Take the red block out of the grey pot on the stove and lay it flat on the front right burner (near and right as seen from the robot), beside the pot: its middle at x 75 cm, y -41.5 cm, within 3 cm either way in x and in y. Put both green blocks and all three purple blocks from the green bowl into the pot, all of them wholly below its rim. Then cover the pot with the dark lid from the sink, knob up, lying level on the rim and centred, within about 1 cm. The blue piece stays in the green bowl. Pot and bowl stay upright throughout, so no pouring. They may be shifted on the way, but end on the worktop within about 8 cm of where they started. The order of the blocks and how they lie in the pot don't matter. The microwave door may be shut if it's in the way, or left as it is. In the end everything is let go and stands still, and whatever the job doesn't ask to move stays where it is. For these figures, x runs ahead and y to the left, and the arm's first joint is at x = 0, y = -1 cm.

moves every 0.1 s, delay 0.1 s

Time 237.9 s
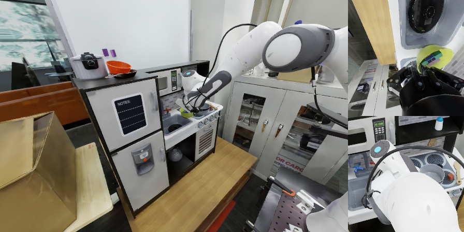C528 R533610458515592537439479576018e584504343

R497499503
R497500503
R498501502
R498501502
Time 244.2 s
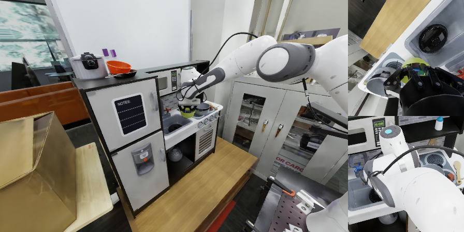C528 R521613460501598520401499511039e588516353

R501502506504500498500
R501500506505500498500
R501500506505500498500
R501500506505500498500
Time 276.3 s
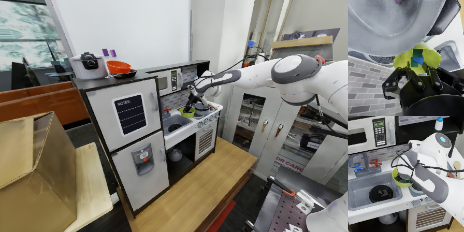C528 R514613467448585507483497402048e610533364

R499503505
R499502505
R499501506
R499501504
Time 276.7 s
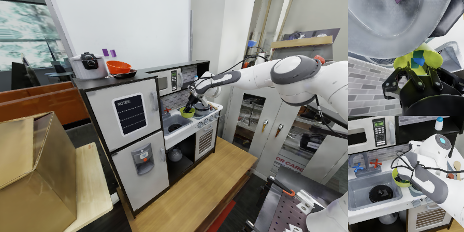C528 R514614468448585508482498402048e610533364

R500501503
hold
hold
hold
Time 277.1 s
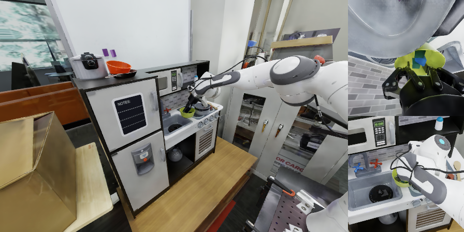C528 R514614469448585509482500402048e610533364

hold
hold
R500500500500500500460
R500500500500500500460
R500500500500500500460
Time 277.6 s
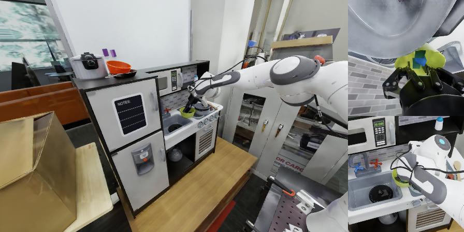C528 R514614469448585510482500402036e610533364

R500500500500500500464
R500500500500500500473
R500500499500500500476
R500500499500500500476
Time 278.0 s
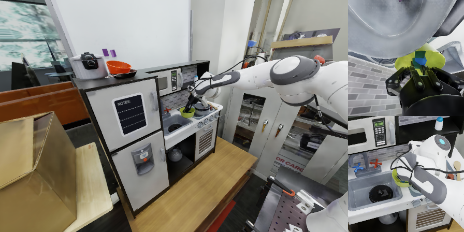C528 R514614469448585510481500402025e610533364

R500500499500500500476
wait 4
R500498499
R500496498
R500492497
R500489497
R501482497
R502476497
R509459495498500498490
R516445493496499497490
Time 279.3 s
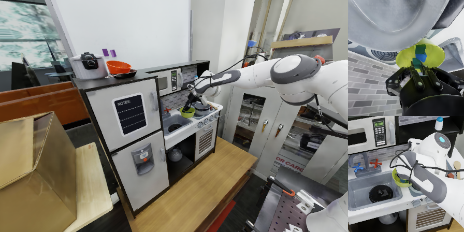C528 R513609470447584511482502402025e610531364

R530447495494499496490
R540455498493500496490
R541469500493500497490
R542484503493500498490
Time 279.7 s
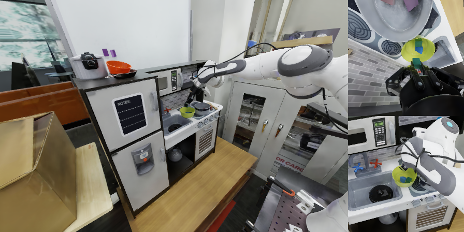C528 R522595471451587509482500402025e613525362

R541494505494499499490
R538499506494498500490
R528500504495498500490
R523500504496498501490
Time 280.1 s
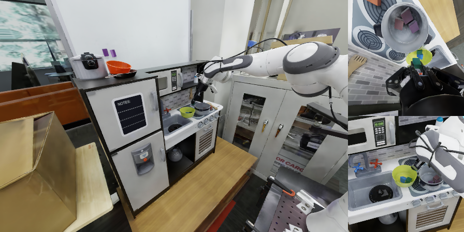C528 R535594474453588506481497402025e616524362

R519501504496498501490
R517501503496498501490
R516500503496498501490
R513499503497498502490
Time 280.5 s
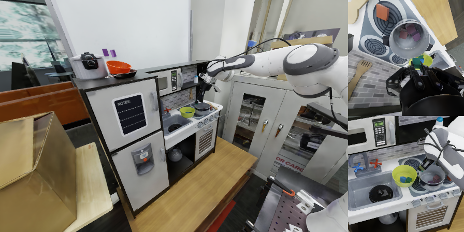C528 R541595476454589505482496402025e618525363

R511499502497498502490
R509499501497498502490
R509499500497498502490
R509499500497499502490
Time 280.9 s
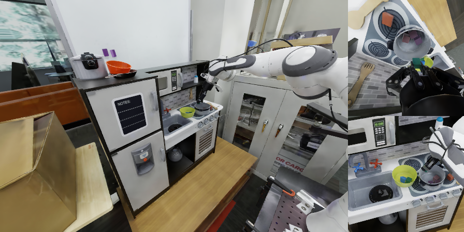C528 R544595477455589504482495402025e618526363

R508499500497499502490
R505499499497499502490
R503499498497498502490
R501499497497498502490
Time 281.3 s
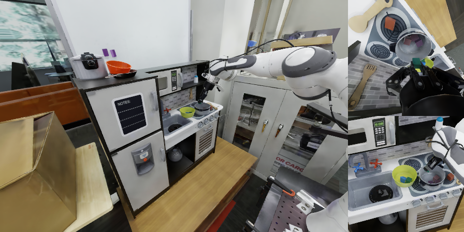C528 R546596478455589504482495402025e618527363

R500498497497498502490
R499498497498498502490
R498498497498498502490
R498498498
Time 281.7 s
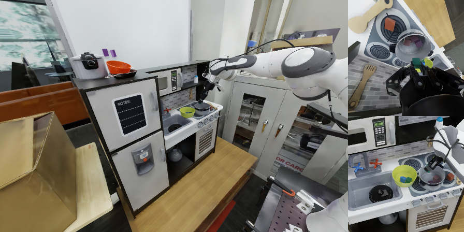C528 R546595477454589503483494402025e618528363

hold
hold
hold
hold
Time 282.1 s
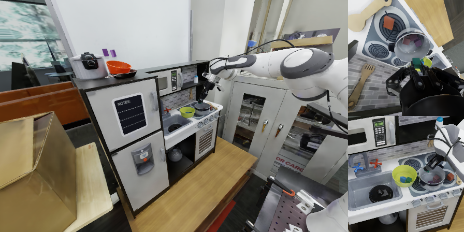C528 R546595477453588501484493402025e617528364

hold
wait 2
R499511499501494502490
R497521498502487503490
R497530499502488503490
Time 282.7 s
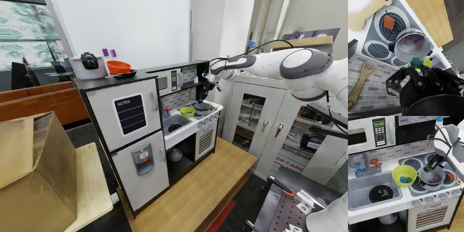C528 R546597476453588499489493401025e617530364

R496533501501493503490
R496530503501497502490
R497521504
R497515505
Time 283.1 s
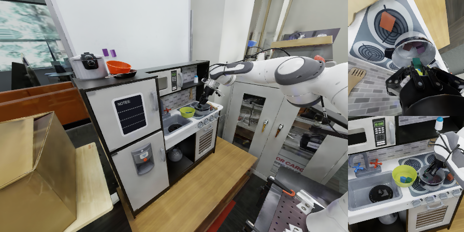C528 R545607475451587495496492400025e616535365

R498511506
R498510506
R499510506
R499509506
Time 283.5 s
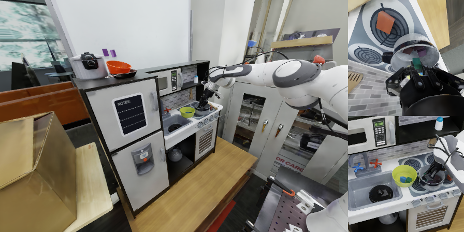C528 R545610475451587495496492400025e615538365

R499509505
R499509505
R499508504
R499505504
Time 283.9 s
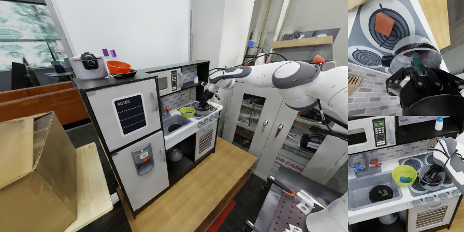C528 R545612475451587495496492400025e615539366

R499503504
R499502504
R499501504
R499501504502501500514
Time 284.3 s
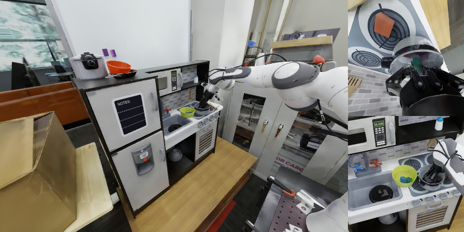C528 R545613475451587496496493400025e615539366

R499502502501501500508
R500502501501500500508
hold
hold
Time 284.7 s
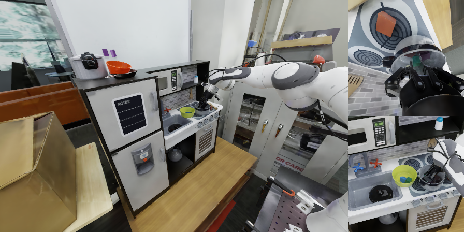C528 R545613477450587497495494400032e615539366

hold
R502500499
R502500499
R502500499
R502499499
hold
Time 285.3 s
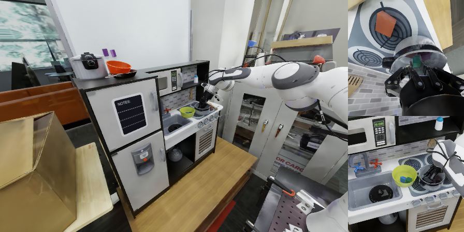C528 R545613476451587497495494400032e615539366

R500498499
R499498499
R499497499
R499498499
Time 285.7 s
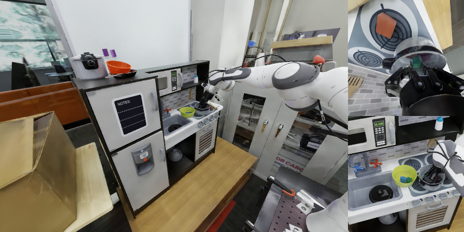C528 R545614476451587497496494400032e616539366

R500498499
hold
hold
hold
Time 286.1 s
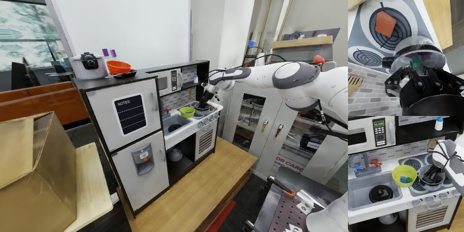C528 R545613476450587497496494400032e616539366

hold
hold
hold
R500488499
R500475499
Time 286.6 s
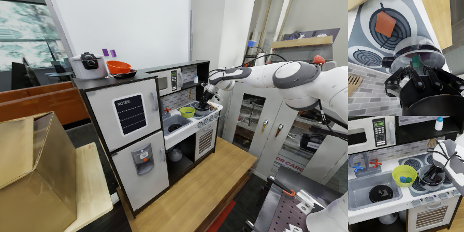C528 R545613476451587497496494400032e616537365

R497458496500502496500
R495447493500503492500
R484456483499504489500
R476470477498504487500
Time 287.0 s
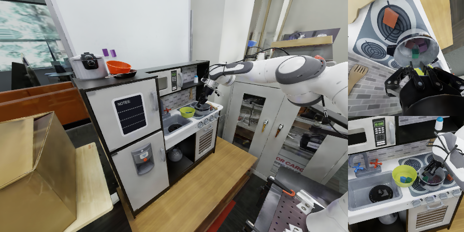C528 R543600476453588500494497400032e615532364

R473487475498504487500
R482499481498504489500
R488508486499504491512
R493511491499504492512
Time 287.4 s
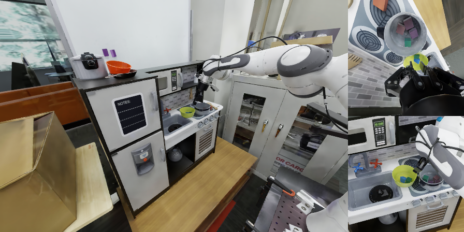C528 R535596470461592500493497400033e612525362

R494512494500504493510
R493510496500504494500
R492508497501504495500
R492506498501504496500
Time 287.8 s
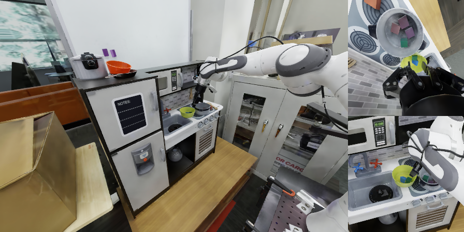C528 R533600467466594500491496400044e610524362

R493505498501503496500
R493505498501503496500
R493504498501503496500
R495503499501503496500
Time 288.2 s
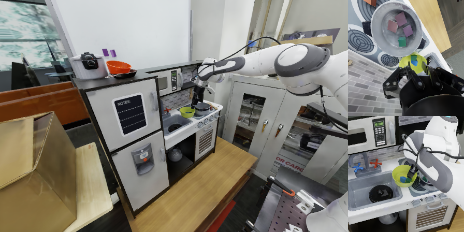C528 R531601466468595500491497400044e609524362

R497501500501503497500
R498500502501503498500
R499499502500503498500
R500499502500503498500
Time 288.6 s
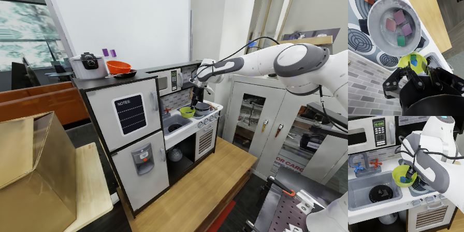C528 R530602466469595501490497401044e608523361

R499499502500503498500
R498499502
R498499502
R498499502
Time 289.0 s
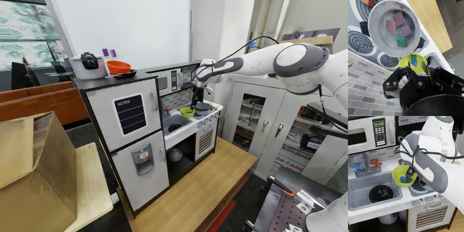C528 R530602466471596501488498401044e607523361

R499499502
hold
hold
hold
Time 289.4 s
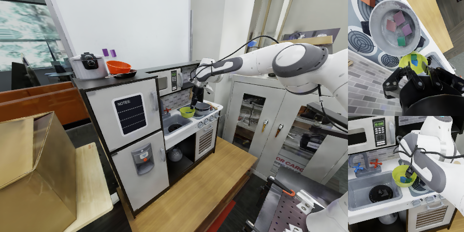C528 R530601466471596502487498401044e607523361

hold
R499502499
R499502499
R497508500
R494515501
R493520501
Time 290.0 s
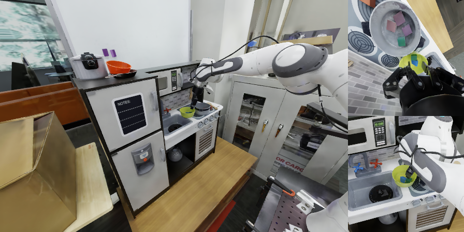C528 R530602466472596502487498401044e606523361

R493522502
R494516504
R496514505
R497512506
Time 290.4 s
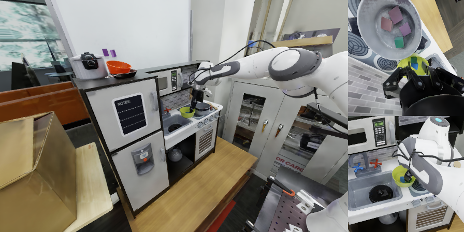C528 R528608465472596500488496401044e605526362

R498510506
R498510506
R498510505
R498509505503500501500
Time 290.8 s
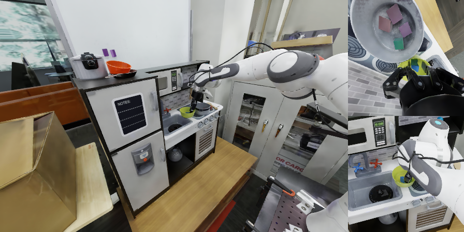C528 R528611465472596499487496401044e605528362

R498509504503500500500
R498510503
R498509503
R499507503
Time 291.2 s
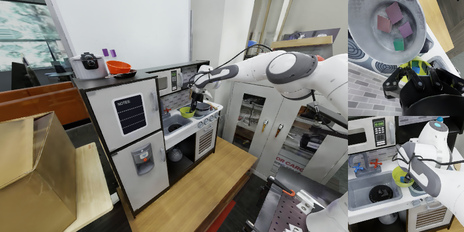C528 R528613465472596500487496401044e604529362

R499504503
R500503503
R500502503
R500502503
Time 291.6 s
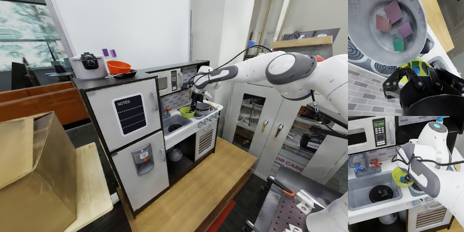C528 R528613466472596500487496401044e604529363

R500503502
R500502500
hold
hold
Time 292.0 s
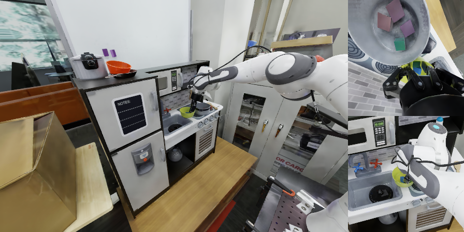C528 R528614466472596502487498401044e604529363

hold
R502499500
hold
hold
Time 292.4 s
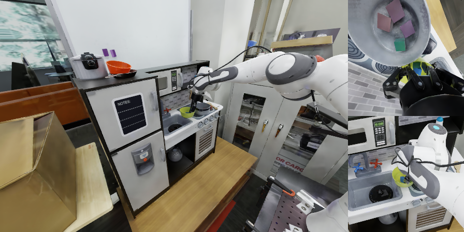C528 R528614467472596502487498401044e605529363

R499498499
R499498498
R499498498
R499499498500499501460
R500499499500499500460
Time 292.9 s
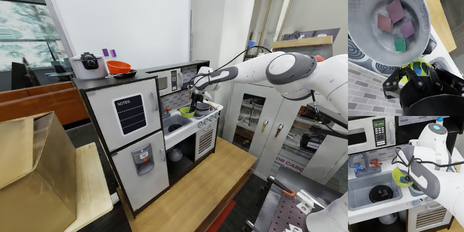C528 R528614466472596502487498401043e605529363

R501499499500500500460
R501499500500500500468
R501499500500500500476
R501499500500500500476
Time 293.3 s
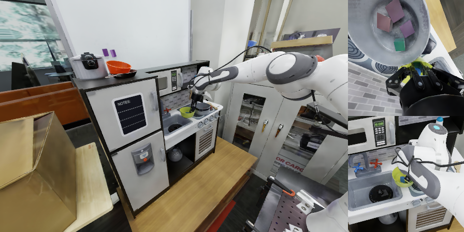C528 R528614466472596502487498401024e605529363

R500499500500500500476
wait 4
R501499499
R502497498
R502494497
R502491497
R501486498
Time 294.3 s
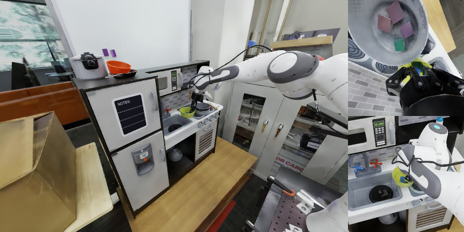C528 R528613466472596502487498401024e605528362

R501483499
R503469498500503501490
R505457497499507501490
R515451504498512502490
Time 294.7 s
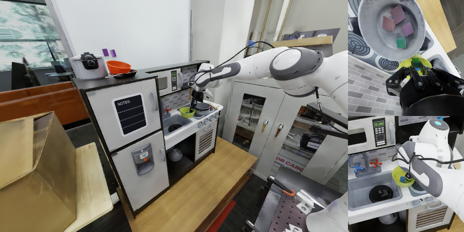C528 R529606467471596505486500401024e607524361

R524449510498516503490
R532466517497516503490
R535485521497514503490
R533500522497512502490
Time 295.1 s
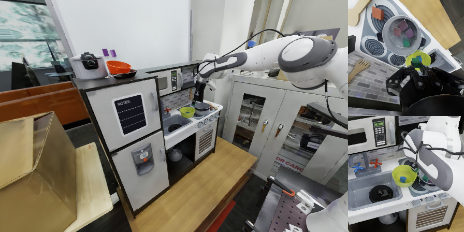C528 R537592472470595510472501404024e610518360

R522506517497509502490
R514505517497507502490
R508504517498507503490
R507504518498506503490
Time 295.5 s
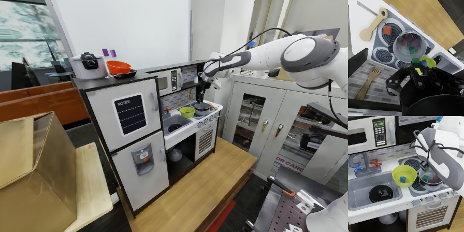C528 R545593476471595511465501406024e613518360

R506504517498506503490
R504504515498505503490
R502504513498504503490
R501504511498504503490
